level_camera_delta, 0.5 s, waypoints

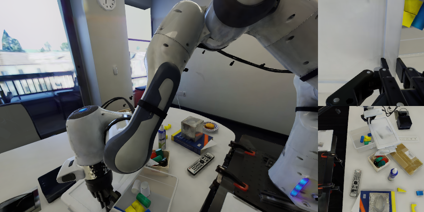R -186 460 282, 0 100 0, 88 0 -47, 19. Camera 591, -1 36 93, 100 2 0

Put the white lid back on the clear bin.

R501468500500500500481
